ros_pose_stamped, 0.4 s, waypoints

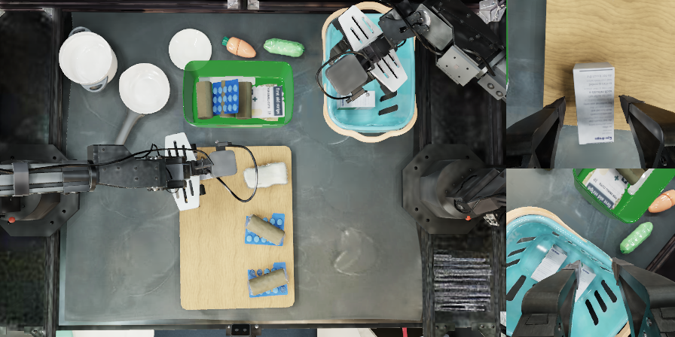R 224 -182 189, -7 33 -94, 75 64 17, 31. L 39 100 46, 3 -20 -98, -98 -19 1, 56. Camera 16 -9 868, 4 -2 -100, 0 -100 2
right_pose: {position: {x: 0.2243, y: -0.1823, z: 0.1887}, orientation: {x: -0.399, y: -0.901, z: -0.138, w: 0.100}}
right_gripper: {position: 0.0310}
left_pose: {position: {x: 0.0393, y: 0.1004, z: 0.0458}, orientation: {x: 0.768, y: -0.633, z: 0.075, w: 0.067}}
left_gripper: {position: 0.0560}

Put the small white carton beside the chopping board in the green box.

right_pose: {position: {x: 0.2359, y: -0.2907, z: 0.1921}, orientation: {x: -0.596, y: -0.785, z: -0.068, w: 0.157}}
right_gripper: {position: 0.0321}
left_pose: {position: {x: 0.0393, y: 0.1002, z: 0.0460}, orientation: {x: 0.768, y: -0.633, z: 0.075, w: 0.066}}
left_gripper: {position: 0.0556}
